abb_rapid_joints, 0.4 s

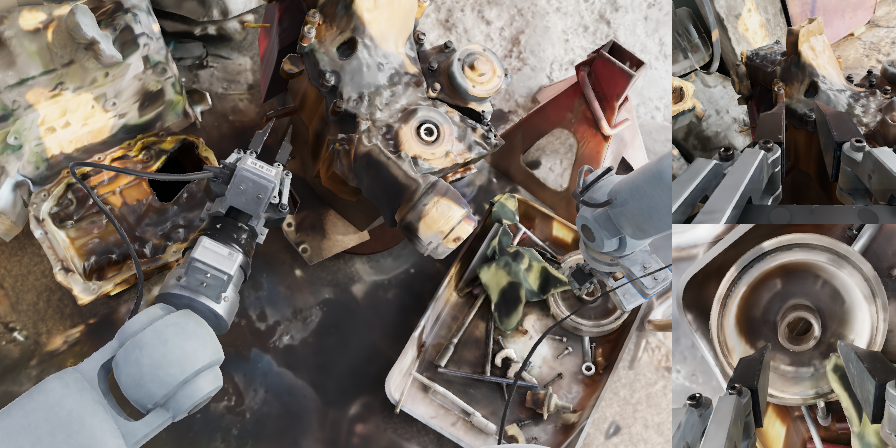R joints -153 -48 39 80 -54 17 -8, 324 -509 97, -4 -20 -98, -21 96 -19, 46. L joints 19 -49 43 -118 -44 19 -31, 525 -74 497, 79 -59 -18, -61 -74 -27, 20. Camera 104 6 1195, 38 -13 -92, -33 -94 0
T_ROB_R: MoveAbsJ [-152.6,-47.6,38.8,80.2,-54.4,16.6,-8.3], vmax, fine, tool0;
T_ROB_R: g_MoveTo 45.7;
T_ROB_L: MoveAbsJ [19.3,-48.5,43.1,-118.3,-44.1,19.1,-31.2], vmax, fine, tool0;
T_ROB_L: g_MoveTo 19.6;

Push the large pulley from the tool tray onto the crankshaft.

T_ROB_R: MoveAbsJ [-157.9,-51.3,40.7,75.3,-50.9,19.1,-10.7], vmax, fine, tool0;
T_ROB_R: g_MoveTo 46.2;
